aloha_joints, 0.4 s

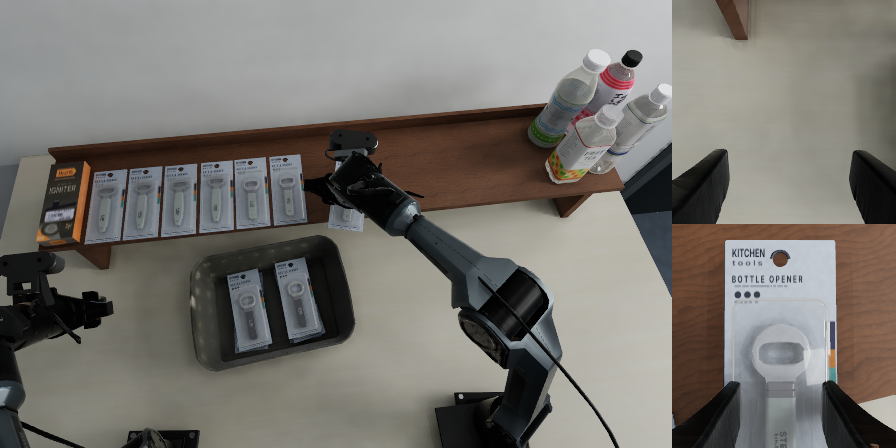R joints 37 113 -101 -20 65 55, 416 -80 197, 44 -7 -89, -22 -98 -3, 46. L joints 37 66 -48 -15 56 36, 241 393 203, 44 1 -90, 2 -100 0, 66. Camera -3 9 902, 45 -7 -89, -11 -99 2
[0.652, 1.151, -0.845, -0.260, 0.980, 0.626, 0.66, 0.638, 1.967, -1.763, -0.345, 1.141, 0.963, 0.46]

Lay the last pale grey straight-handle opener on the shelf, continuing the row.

[0.652, 1.151, -0.845, -0.260, 0.980, 0.626, 0.67, 0.630, 2.114, -1.999, -0.286, 1.172, 0.756, 0.39]
